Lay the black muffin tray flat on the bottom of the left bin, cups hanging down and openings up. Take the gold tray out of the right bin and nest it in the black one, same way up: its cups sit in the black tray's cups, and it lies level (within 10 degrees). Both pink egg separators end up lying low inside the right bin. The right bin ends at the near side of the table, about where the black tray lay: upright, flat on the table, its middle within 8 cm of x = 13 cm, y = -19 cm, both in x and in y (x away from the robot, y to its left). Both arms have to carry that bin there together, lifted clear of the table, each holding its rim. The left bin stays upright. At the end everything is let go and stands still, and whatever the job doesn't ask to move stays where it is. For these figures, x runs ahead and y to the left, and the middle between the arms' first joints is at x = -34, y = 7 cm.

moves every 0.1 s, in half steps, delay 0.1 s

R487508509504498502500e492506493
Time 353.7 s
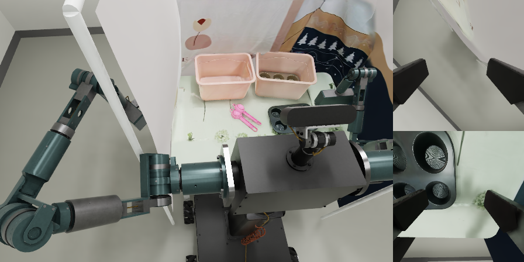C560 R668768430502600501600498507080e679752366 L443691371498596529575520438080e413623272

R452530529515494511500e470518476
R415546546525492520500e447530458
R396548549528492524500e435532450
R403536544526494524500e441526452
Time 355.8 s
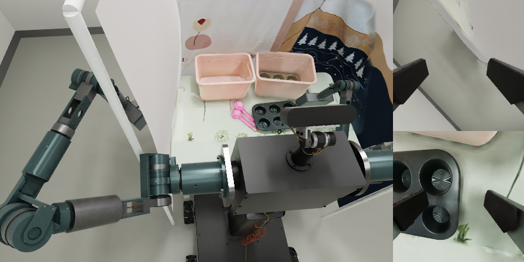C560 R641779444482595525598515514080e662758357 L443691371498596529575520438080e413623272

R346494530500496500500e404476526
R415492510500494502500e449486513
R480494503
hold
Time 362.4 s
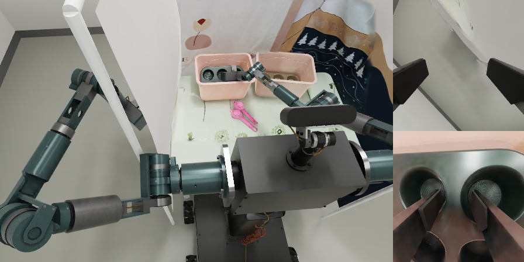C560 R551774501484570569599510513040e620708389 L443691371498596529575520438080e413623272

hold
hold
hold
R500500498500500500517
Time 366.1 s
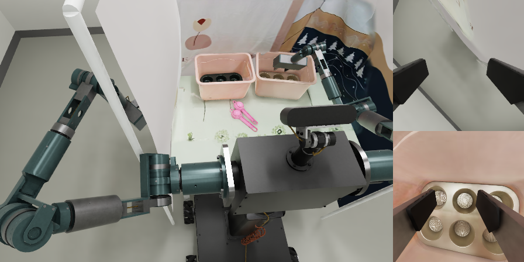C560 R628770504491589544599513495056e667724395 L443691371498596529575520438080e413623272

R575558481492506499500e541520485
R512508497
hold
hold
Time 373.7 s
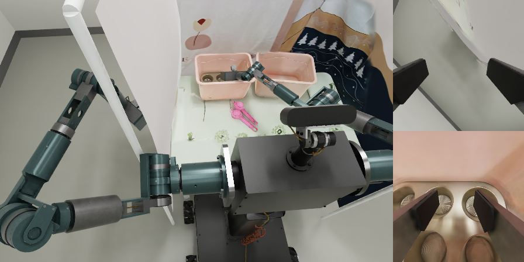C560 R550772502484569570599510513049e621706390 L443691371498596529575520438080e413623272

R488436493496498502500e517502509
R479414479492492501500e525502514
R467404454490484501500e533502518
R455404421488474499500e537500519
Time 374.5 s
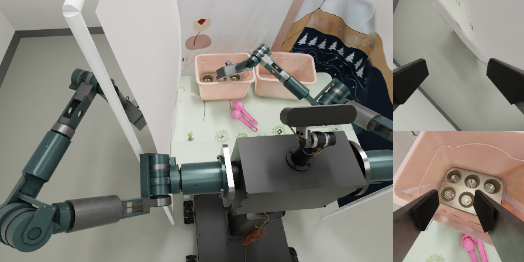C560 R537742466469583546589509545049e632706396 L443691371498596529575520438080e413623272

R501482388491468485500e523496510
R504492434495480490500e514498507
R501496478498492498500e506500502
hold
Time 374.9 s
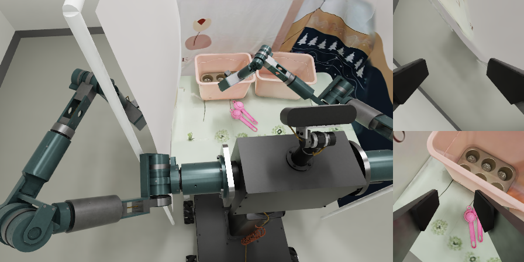C560 R537739450468587537581505559049e636705398 L443691371498596529575520438080e413623272

hold
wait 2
R542558495489498485500e512512501
R640676473461494457500e542536501
R714736444438492442500e564552498
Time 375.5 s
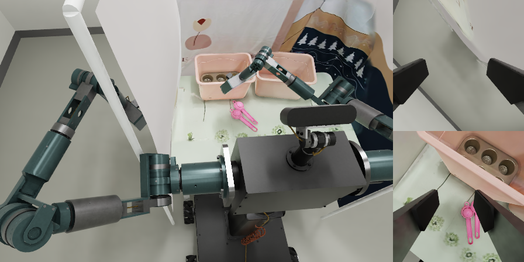C560 R550756447481595523579501561049e639708398 L443691371498596529575520438080e413623272

R682676442447494456500e554542498
R580572473477498482500e526518498
R514514497
hold
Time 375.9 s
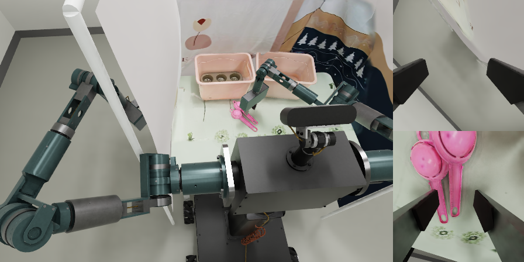C560 R574779440501600500578500563049e647714397 L443691371498596529575520438080e413623272

hold
hold
R502524502e502510496
R507572509e501524488
R510580507e501526486
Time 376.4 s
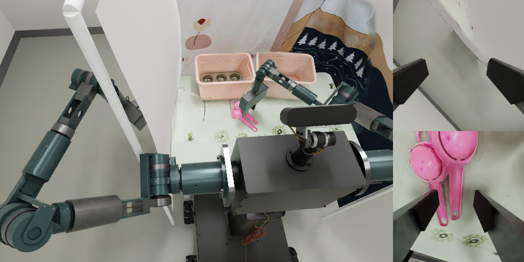C560 R574786442500600500578500563049e647715397 L443691371498596529575520438080e413623272

R508542499e503514492
R502508498
hold
hold
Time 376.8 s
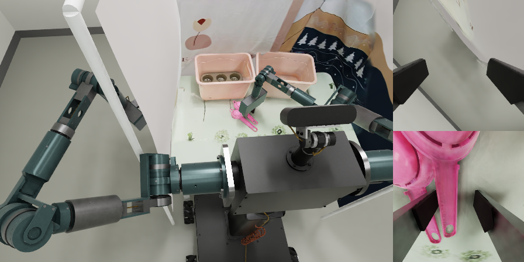C560 R575791442500600500578500562049e647717396 L443691371498596529575520438080e413623272

hold
R498500500500500500460
R500500500500500500460
R500500500500500500473
R500500498500500500479
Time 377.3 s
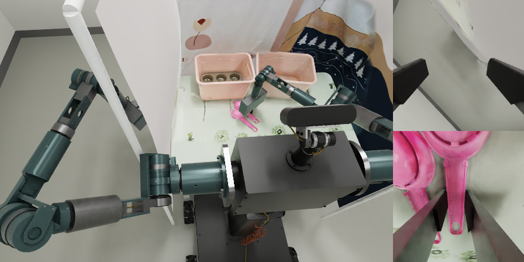C560 R575791442500600500578500562022e647717396 L443691371498596529575520438080e413623272

R500500498500500500479
R500502500500500500479
hold
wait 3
R498472502500494502490e503488508
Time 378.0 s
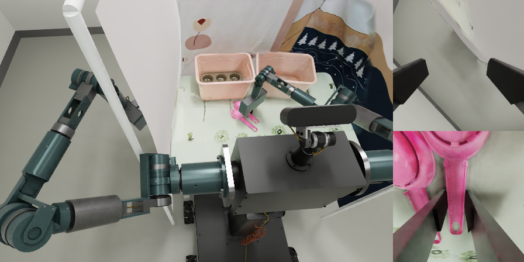C560 R575791442500600500578500563022e647715397 L443691371498596529575520438080e413623272

R495402508496478504490e506454524
R495326510496460504490e507414541
R498290500498452506490e511392543
R505308488498452504490e512398533
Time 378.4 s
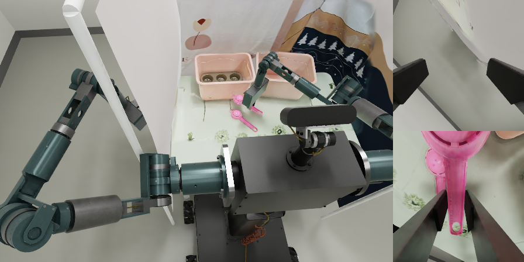C560 R574760441498600495558505581022e648704401 L443691371498596529575520438080e413623272

R507374490500468502490e505430518
R504448500502490500490e504472506
R502490502
hold
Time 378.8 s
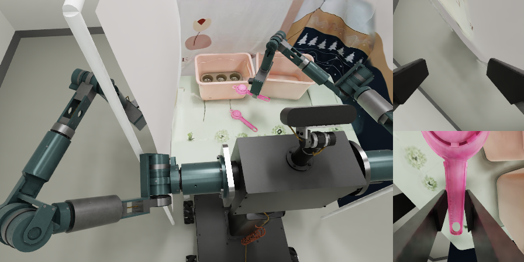C560 R575744439498600494546506588022e649693405 L443691371498596529575520438080e413623272

hold
hold
R516500531504502502490e516494505
R561496610516506505490e547476513
R624482689528512508490e583454518
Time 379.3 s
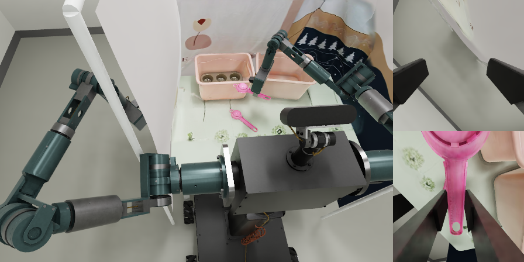C560 R580744450495600499547503588022e654690406 L443691371498596529575520438080e413623272

R672464720534516506490e601444515
R681452701534516502490e592446506
R636460627524512502490e564462502
R557480548510506501490e528486500
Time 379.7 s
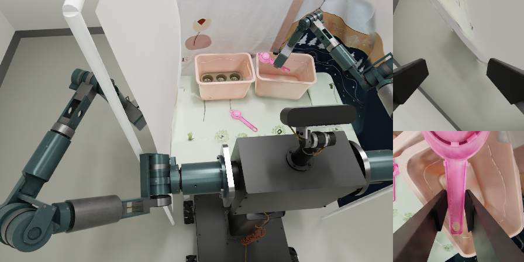C560 R614736489493597523556485581022e669682408 L443691371498596529575520438080e413623272

R511496509
hold
hold
hold
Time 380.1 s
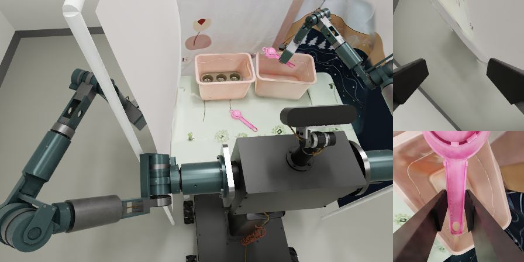C560 R615735491494597524557484581022e672682408 L443691371498596529575520438080e413623272

R502514506500496498490e496506500
R505552522504490494490e492520499
R509598539511482489490e486538497
R517634545513472485490e480552495
R523652544513468479490e476558492
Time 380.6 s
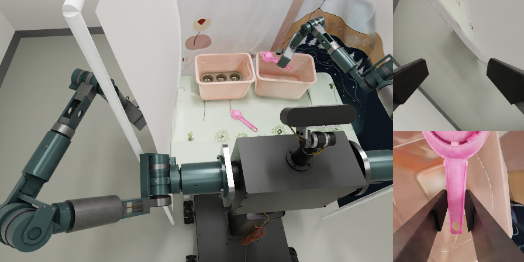C560 R617753499497595531543474586022e669688407 L443691371498596529575520438080e413623272

R528654536514466475490e473558490
R524638524512466477490e475554488
R523606514507472480490e483542489
R514566503503484488490e488526493
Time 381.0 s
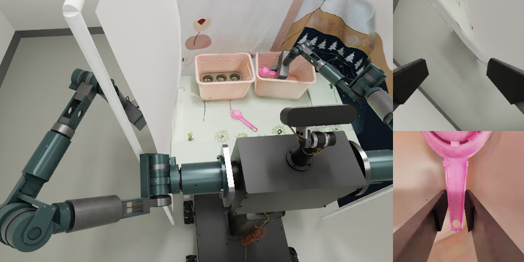C560 R623782505505592539515460591022e665698405 L443691371498596529575520438080e413623272

R504526498502494496490e498510498
R500506498
hold
hold
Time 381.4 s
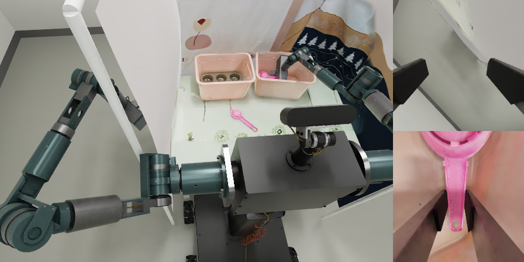C560 R623785505505591540512459591022e664700405 L443691371498596529575520438080e413623272

hold
hold
R500500500500500500527
R500500500500500500527
R500500500500500500515
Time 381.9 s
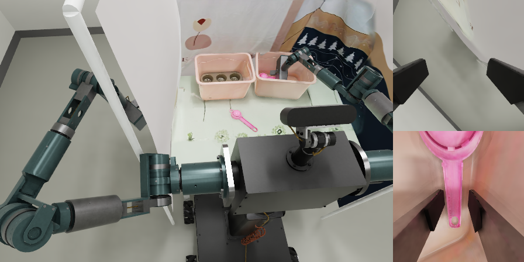C560 R623785505505591541512459591048e664700405 L443691371498596529575520438080e413623272

hold
hold
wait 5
R486466503500504504500e500486504
R454380505501510512500e509456511
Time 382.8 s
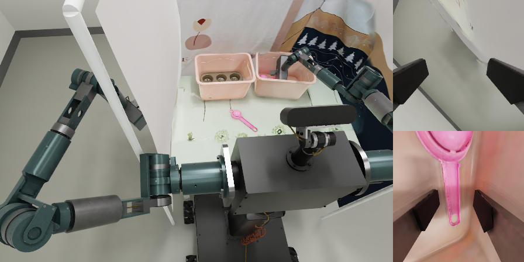C560 R623783505505591540513460590048e665697405 L443691371498596529575520438080e413623272

R426288497505512520500e521422515
R425244481509512521500e529406514
R442262466509510515500e523412510
R468342470507506509500e516440503
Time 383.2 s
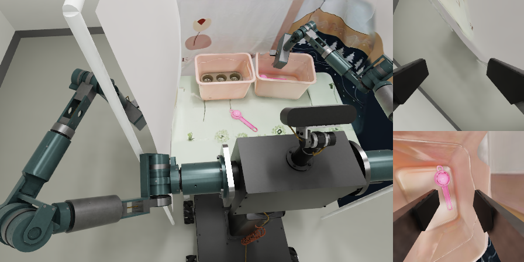C560 R607735500496590544527459587048e668684408 L443691371498596529575520438080e413623272

R489436487e506476500
R498488500
hold
hold
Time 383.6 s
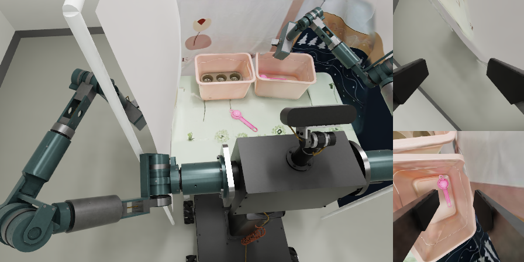C560 R606727499495589545529458586048e669680408 L443691371498596529575520438080e413623272

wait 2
R487512485496502502500e494512500
R456536445490504503500e480542499
R420558400482510507500e462578493
R406564371477518512500e449604487
